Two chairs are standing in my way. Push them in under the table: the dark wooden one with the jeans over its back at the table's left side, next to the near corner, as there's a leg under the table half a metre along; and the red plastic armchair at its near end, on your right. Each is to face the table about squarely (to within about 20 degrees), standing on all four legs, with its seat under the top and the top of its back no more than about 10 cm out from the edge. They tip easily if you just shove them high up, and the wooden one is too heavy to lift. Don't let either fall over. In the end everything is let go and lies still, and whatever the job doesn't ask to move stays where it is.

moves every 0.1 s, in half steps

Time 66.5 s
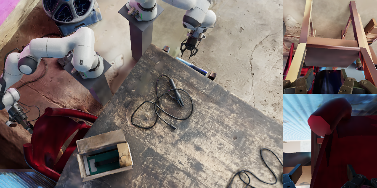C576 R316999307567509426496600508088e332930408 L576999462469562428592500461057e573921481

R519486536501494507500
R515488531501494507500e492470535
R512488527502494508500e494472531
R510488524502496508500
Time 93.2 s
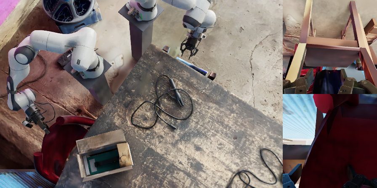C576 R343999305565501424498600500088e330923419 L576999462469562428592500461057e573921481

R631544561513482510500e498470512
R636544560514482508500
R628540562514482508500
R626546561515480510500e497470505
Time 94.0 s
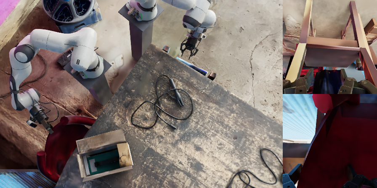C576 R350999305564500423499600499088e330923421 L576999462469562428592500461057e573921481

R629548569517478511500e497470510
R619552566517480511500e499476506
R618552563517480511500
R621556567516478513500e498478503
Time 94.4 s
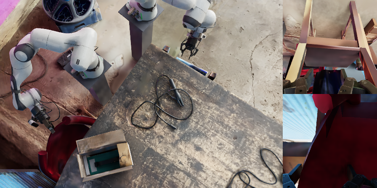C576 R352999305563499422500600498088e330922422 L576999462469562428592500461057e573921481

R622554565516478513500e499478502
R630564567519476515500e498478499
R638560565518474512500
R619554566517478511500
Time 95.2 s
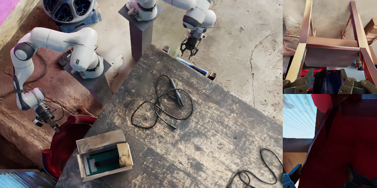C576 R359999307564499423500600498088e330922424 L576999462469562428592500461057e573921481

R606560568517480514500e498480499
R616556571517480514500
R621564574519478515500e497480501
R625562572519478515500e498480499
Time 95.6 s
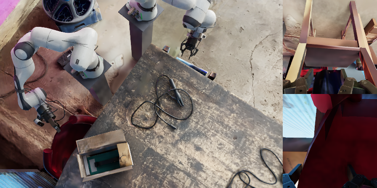C576 R363999307564499423500600498088e331921425 L576999462469562428592500461057e573921481

R618558568517478514500
R605558567516480513500e499484497
R611558568517480514500
R619566573519478515500e499484497
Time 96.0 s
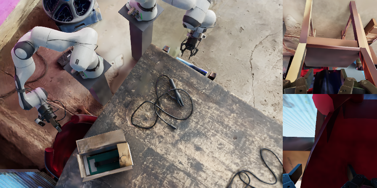C576 R365999308563499423500600498088e331921425 L576999462469562428592500461057e573921481

R627566573519478515500e498484495
R612556571516480513500
R610564570518478517500e498484495
R612560567517478514500
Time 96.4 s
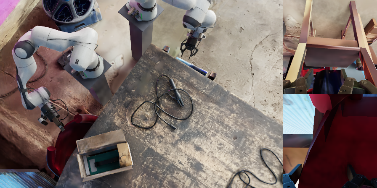C576 R368999309563498423500600498088e331921426 L576999462469562428592500461057e573921481

R605558570517478514500e498484495
R616558571517478514500e499484497
R616558571517480514500
R611558568517482514500
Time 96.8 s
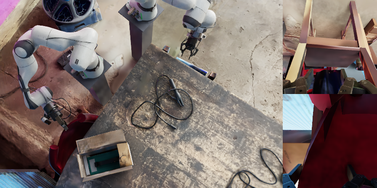C576 R374999311565499424500600499088e331921427 L576999462469562428592500461057e573921481

R605558565515482515500
R600558567515482515500
R599558564515482515500
R600558563515484515500e499496493
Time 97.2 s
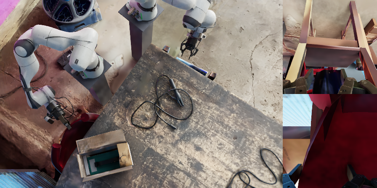C576 R378999312565499424500600499088e331921429 L576999462469562428592500461057e573921481

R609558563515484515500
R612564567516482516500
R615562564517482514500
R611566564517482514500e498498487
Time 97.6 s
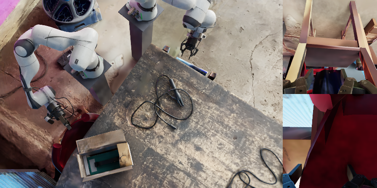C576 R379999311564498423500600498088e331921429 L576999462469562428592500461057e573921481

R615564564517482514500
R614570563519480515500e498498483
R615568564517480514500
R614566563517480514500e496500482
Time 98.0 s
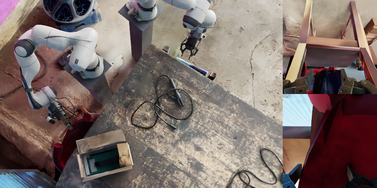C576 R381999311564499423500600498088e331921429 L576999462469562428592500461057e573921481

R616566560517480514500
R598562562516480513500
R605570565517480514500e496498482
R614568566517480514500
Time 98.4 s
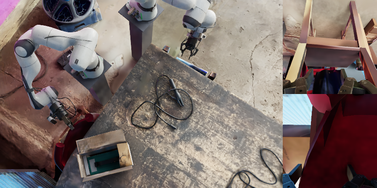C576 R383999311564498423500600498088e331922428 L576999462469562428592500461057e573921481

R607568566517480514500e496498482
R608566565517480514500
R598564563517480514500
R581564564517482514500e496494482
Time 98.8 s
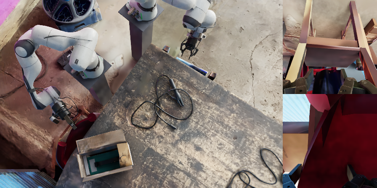C576 R387999312565499424500600499088e331922428 L576999462469562428592500461057e573921481

R586564564517482514500
R585564565515482515500
R590570568517482514500e496496482
R590566568517482514500
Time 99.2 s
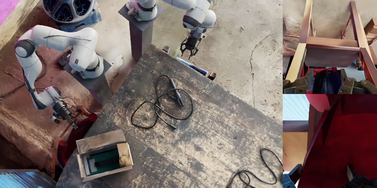C576 R389999312565499424500600498088e331922428 L576999462469562428592500461057e573921481

R583564560517482514500
R585564561517482514500e496496479
R583562560516482513500
R500500500500500500500
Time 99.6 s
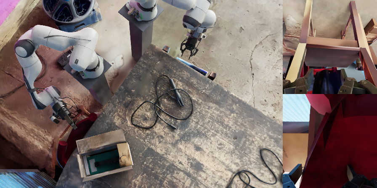C576 R388999312564499423500600498088e331922429 L576999462469562428592500461057e573921481

R500500500
R495496497
R497498501
R503502506
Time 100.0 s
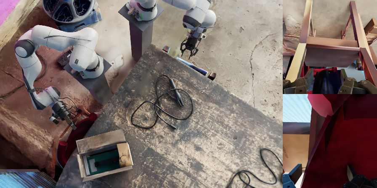C576 R387999311564498423499600497088e331922428 L576999462469562428592500461057e573921481

R507504508
R507506508
R507506508
R507506508
R509506509
R509506509
R509506509
R492514502506498501500
R477524496511494504500
R464534487515492506500
R461542483518490508500
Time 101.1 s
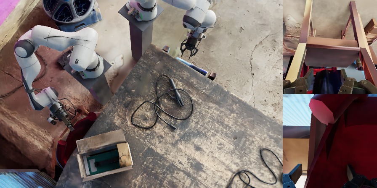C576 R382999309563500423498600498088e331922427 L576999462469562428592500461057e573921481

R466550479521486512500
R474554476523484513500
R483556472523482513500
R488558473524480514500
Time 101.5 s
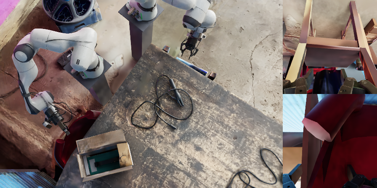C576 R375999303565506424495600504088e330921420 L576999462469562428592500461057e573921481

R498550483521482512500
R504548489519484511500
R508546493516486509500
R509544496514488508500
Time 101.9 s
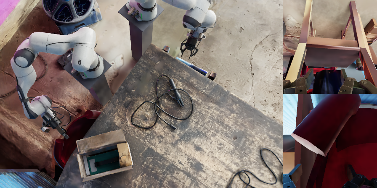C576 R373999298567511427492599508088e330921413 L576999462469562428592500461057e573921481

R511540501512490507500e501492457
R515538502510490506500e503494458
R517538503510490506500
R520538502511492504500
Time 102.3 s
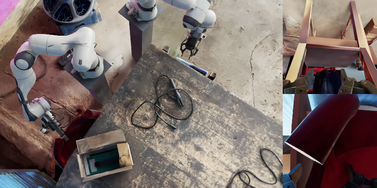C576 R372999296568514428490599509088e330921410 L576999462469562428592500461057e573921481

R521538500510492503500
R521538500511492501500
R520536502511494501500
R519534506511494501500
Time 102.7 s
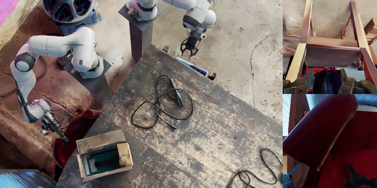C576 R372999294568515429489599510088e330922407 L576999462469562428592500461057e573921481

R520530509508494502500e502496471
R520528513508494502500
R520526513508494502500
R521526516508492502500
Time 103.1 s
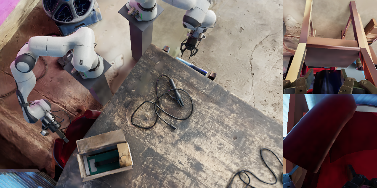C576 R372999293568515428490599511088e330922406 L576999462469562428592500461057e573921481

R521524516507492504500
R521522516507492504500
R519516515505494503500
R517510514503494502500
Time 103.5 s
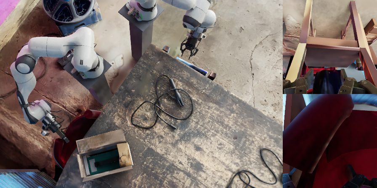C576 R373999293569516429489599512088e331922405 L576999462469562428592500461057e573921481

R515512515505494503500
R515512515505494503500
R516518509505494503500
R517524503506494506500
R518530496508494507500
R517536489510494508500
R516544484510494510500
R516550475512494511500
R517552470512496511500
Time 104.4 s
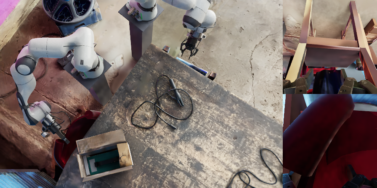C576 R373999292570516430489599511088e331922403 L576999462469562428592500461057e573921481

R512550470512496511500e511506442
R512552458512496511500e514508434
R512552454512494511500
R514550458510494510500
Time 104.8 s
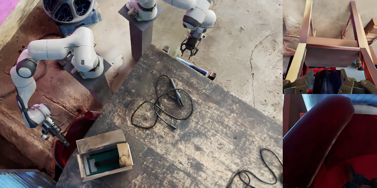C576 R373999287570516430488599512088e332922398 L576999462469562428592500461057e573921481

R509552459512496511500e517514441
R508552449512496511500e519516433
R509550448511496509500
R509550450511496509500
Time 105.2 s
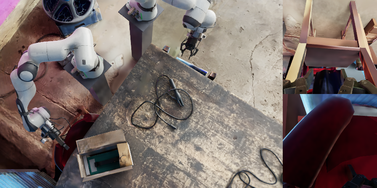C576 R373999281570518431487598512088e333922393 L576999462469562428592500461057e573921481

R512550454510498508500
R510550457510500508500
R507548458509500505500e521526450
R507550447509500505500
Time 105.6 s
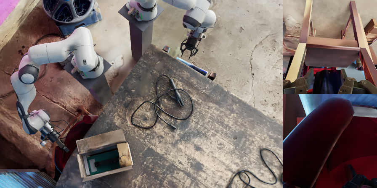C576 R373999277571519432486598512088e334923390 L576999462469562428592500461057e573921481

R511550442509500505500
R513550443509500505500e529530440
R511550435510500506500e531532435
R511550426510500506500
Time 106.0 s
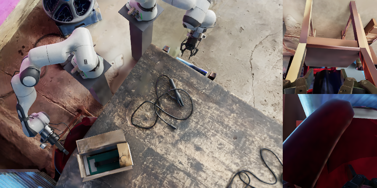C576 R372999273571519432486598512088e335923386 L576999462469562428592500461057e573921481

R512548433510500506500
R509544450509498505500
R506544460507500504500e528528454
R505546455509500505500
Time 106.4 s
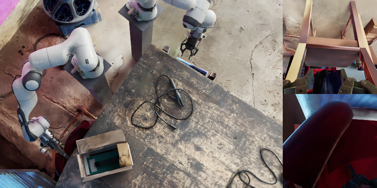C576 R373999267572519433485598512088e338924381 L576999462469562428592500461057e573921481

R503548445510502503500e535534446
R503548437509500505500
R506548423510500503500e545542431
R506550414510500503500e552544423
R506552407510502503500e555548421
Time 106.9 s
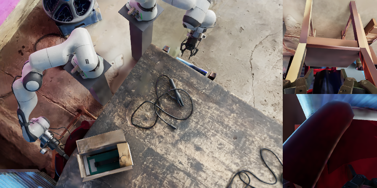C576 R374999266573518434485598511088e338924380 L576999462469562428592500461057e573921481

R505550400510502503500e559550414
R501554400511504504500e558550420
R501554400511504504500e559550418
R502556394513506505500e563554416
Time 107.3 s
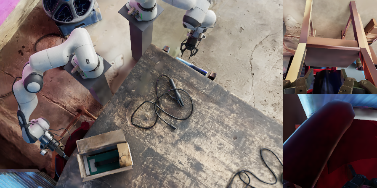C576 R374999265574518435485598510088e339925378 L576999462469562428592500461057e573921481

R500556388513506505500e565554412
R499558390513506505500e564556417
R501558386513506505500e568558414
R501560386516508504500e570560415
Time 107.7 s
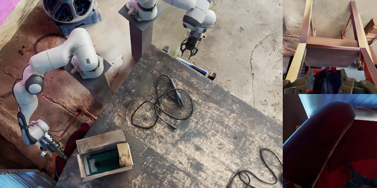C576 R374999262574517435485598509088e340925376 L576999462469562428592500461057e573921481

R503560383516506504500e572562412
R504562397516508504500
R505566404516508504500e560558433
R509564402516508504500e561556431
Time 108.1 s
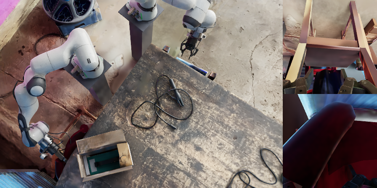C576 R374999259574517435485598509088e342926373 L576999462469562428592500461057e573921481

R508564408516508504500e559554435
R500500500500500500500
R500500500
hold
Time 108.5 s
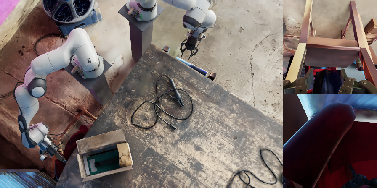C576 R374999257574517435485598508088e343926372 L576999462469562428592500461057e573921481

R501498503
R500498504
R499496506
R497496505
R496494507
R495494509
R495494509
R495494509
R495494509
R495494509
R495494509
R495494509
R495494509
R495494509
R495494509
R496500503
R500504496
R504510489502500501500
R506516481503500504500
R509522471
R511528463
R511528456
R508528452
R506526448504502505500
R509526439504502505500e538534457
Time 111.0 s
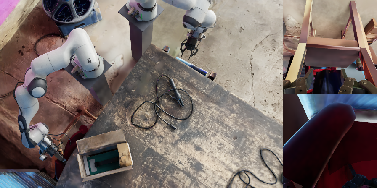C576 R374999257575517436485599508088e343927371 L576999462469562428592500461057e573921481

R509528430504502505500
R508526429504502505500
R514526430504502505500
R518528435504502505500
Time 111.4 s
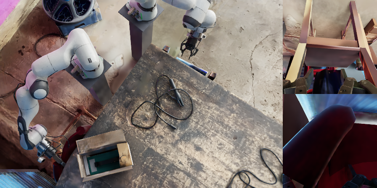C576 R371999254574517435485599508088e345928369 L576999462469562428592500461057e573921481

R521528445504502505500
R528528438504500505500e539532458
R528528433504500505500
R530528439504500505500
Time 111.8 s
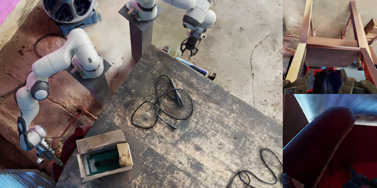C576 R369999252574516435485599507088e346929368 L576999462469562428592500461057e573921481

R531528444507500504500
R532526447507500504500e537528461
R532526447506500506500e537526461
R532526447506500506500
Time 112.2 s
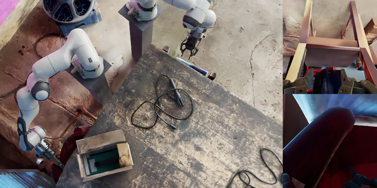C576 R368999251574516435485599508088e346930368 L576999462469562428592500461057e573921481

R531526453506500506500
R533526457504498505500e533524466
R500500500500500500500
R500500500
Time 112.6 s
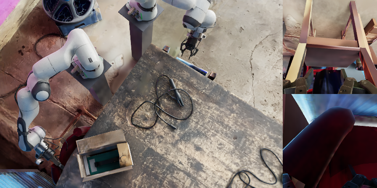C576 R368999250574516435485599508088e347930367 L576999462469562428592500461057e573921481

R499498502
hold
R496496503
R495496504
R494494506
R493494505
R493494505
R493494505
R493494505
R493494505
R493494505
R493494505
R493494505
R493494505
R493494505
R483488523
R472482537
R464476556499500497500
R457470570
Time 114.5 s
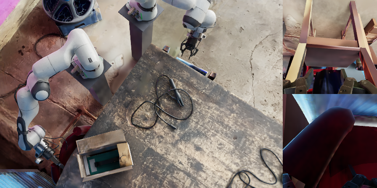C576 R367999252574516434486599507088e345930369 L576999462469562428592500461057e573921481

R455462589
R457454602502500497500e443436578
R466450611e440428588
R474450621499498502500
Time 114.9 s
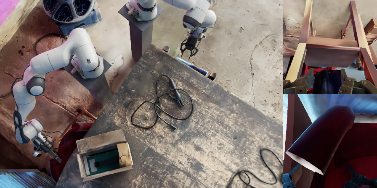C576 R363999263573512433491599508088e340926376 L576999462469562428592500461057e573921481

R481456604
R492460605500494504500
R497464608502494505500
R497470592502494508500
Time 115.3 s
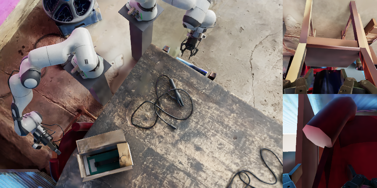C576 R363999274572509431494600506088e335921385 L576999462469562428592500461057e573921481

R506474600502492508500e471446578
R517478610503492506500e471450585
R524480609503494506500
R525482603502496505500
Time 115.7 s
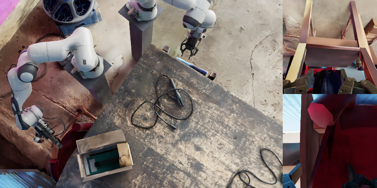C576 R366999285573507432496600506088e333918393 L576999462469562428592500461057e573921481

R524484593502496508500
R513488571504496509500e486464563
R511490559505496512500e490468556
R508492548505496512500
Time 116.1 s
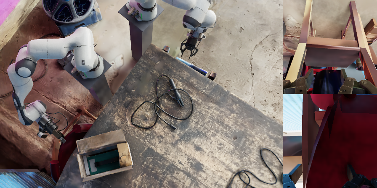C576 R371999292573506432497600506088e331917399 L576999462469562428592500461057e573921481

R507494545503496511500
R505494544503496511500
R506498538503496511500
R503498531504496514500
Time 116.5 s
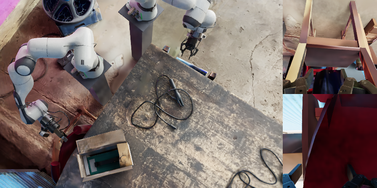C576 R374999294573505432498600506088e331917401 L576999462469562428592500461057e573921481

R502500526504496514500
R500500525504496514500e496482532
R498500524502496513500e495484534
R493500526503498511500
